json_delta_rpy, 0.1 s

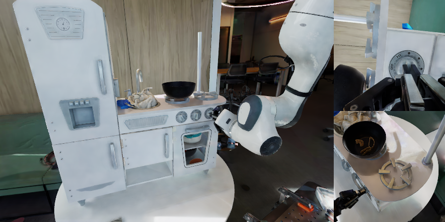R 537 -7 183, 96 -28 -6, -8 -8 -99, 9. Camera -5 536 453, 83 -45 -31, -48 -87 -3

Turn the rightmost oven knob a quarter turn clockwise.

{"arm": {"grip": 0.36}}
